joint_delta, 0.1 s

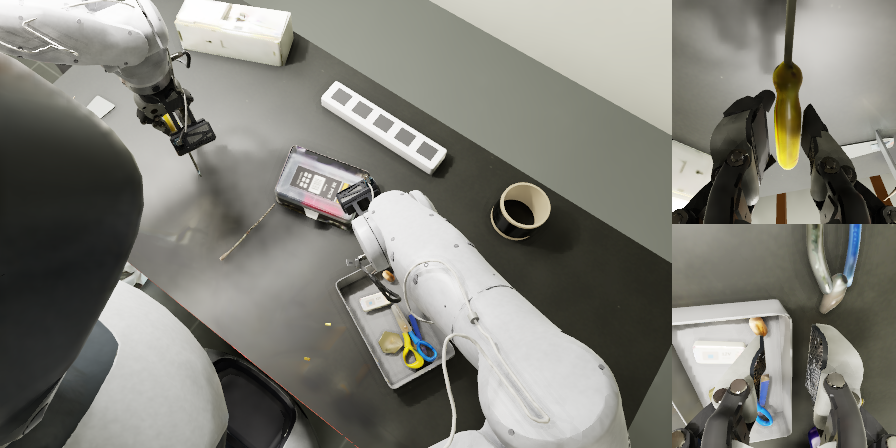R joints 23 -66 -44 -96 3 7 47, 442 -121 77, 21 4 -98, 88 -44 18, 31. L joints -31 -33 48 -101 58 -56 -20, 384 337 121, 0 0 -100, -93 37 0, 18. Camera 154 -204 961, 28 21 -94, 60 -80 0

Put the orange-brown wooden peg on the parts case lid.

R497522499467482525493499 L500500500500500500500482
